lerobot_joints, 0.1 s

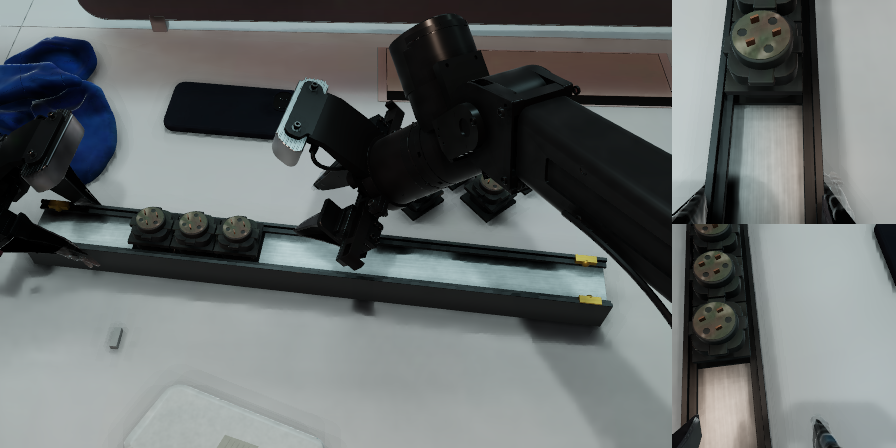R joints 24 128 111 -38 -32 -43, 469 14 80, 17 68 -71, 97 -25 0, 56. L joints 8 149 141 -93 43 110, 472 248 38, -8 -71 -70, -99 10 2, 54. Camera 80 -13 593, 58 1 -81, 2 -100 0
{"right_j1.pos": 24.2, "right_j2.pos": 128.3, "right_j3.pos": 110.7, "right_j4.pos": -38.3, "right_j5.pos": -31.7, "right_j6.pos": -42.6, "right_grip.pos": 64, "left_j1.pos": 7.7, "left_j2.pos": 149.2, "left_j3.pos": 140.5, "left_j4.pos": -92.5, "left_j5.pos": 43.3, "left_j6.pos": 110.0, "left_grip.pos": 62}

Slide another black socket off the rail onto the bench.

{"right_j1.pos": 29.1, "right_j2.pos": 135.8, "right_j3.pos": 121.9, "right_j4.pos": -44.3, "right_j5.pos": -33.2, "right_j6.pos": -45.6, "right_grip.pos": 64, "left_j1.pos": 7.7, "left_j2.pos": 149.2, "left_j3.pos": 140.5, "left_j4.pos": -92.5, "left_j5.pos": 43.3, "left_j6.pos": 110.0, "left_grip.pos": 14}
